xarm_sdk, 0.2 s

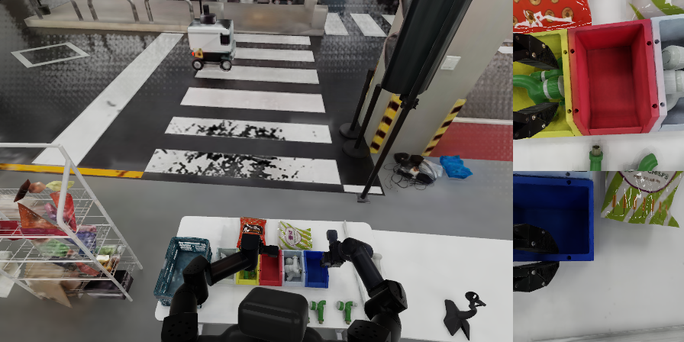R 496 -324 67, 18 0 -98, -2 -100 0, 10. L 488 68 74, 3 0 -100, -100 9 -3, 53. Camera -100 46 1386, 70 1 -72, 3 -100 1
right.set_servo_cartesian([496.4, -324.5, 66.9, 180.0, -10.2, -1.1])
right.set_gripper_position(88)
left.set_servo_cartesian([488.1, 67.8, 74.2, -178.4, 0.3, -95.4])
left.set_gripper_position(454)

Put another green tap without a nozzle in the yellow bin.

right.set_servo_cartesian([496.4, -324.5, 66.9, 180.0, -10.1, -1.1])
right.set_gripper_position(0)
left.set_servo_cartesian([486.5, 65.5, 110.9, -178.2, -0.3, -94.9])
left.set_gripper_position(639)
